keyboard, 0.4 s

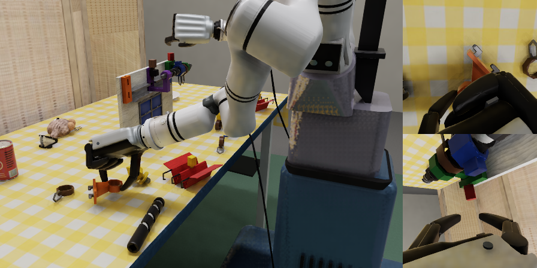R -82 126 1121, -52 51 69, -85 -20 -49, 26, tips -7 75 133, -5 124 139, -14 89 85, -32 88 81, -51 93 79. L -181 362 646, -12 99 -5, -90 -9 42, 32, tips 13 69 134, 15 123 141, 20 86 84, 37 87 77, 55 94 72. Camera 391, 0 35 93, 100 0 0

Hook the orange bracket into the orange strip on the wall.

R> z7 L> r20 s1 x32
